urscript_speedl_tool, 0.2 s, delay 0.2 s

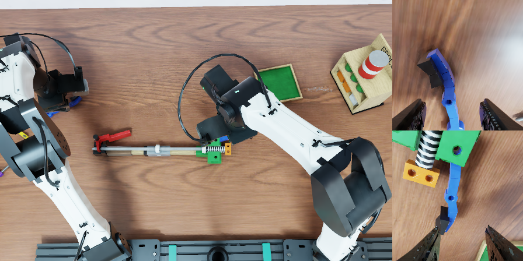R 72 808 291, 4 99 15, -38 -12 92, 37. L -412 856 394, 6 100 4, 28 2 -96, 42. Camera 905, -3 94 33, 100 4 0

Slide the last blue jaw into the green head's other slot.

speedl(in_tool([0.000, 0.000, 0.000, 0.00, 0.00, 0.00]), a=5) # right
rq_move(152) # right
speedl(in_tool([0.000, 0.000, 0.000, 0.00, 0.00, 0.00]), a=5) # left
rq_move(137) # left
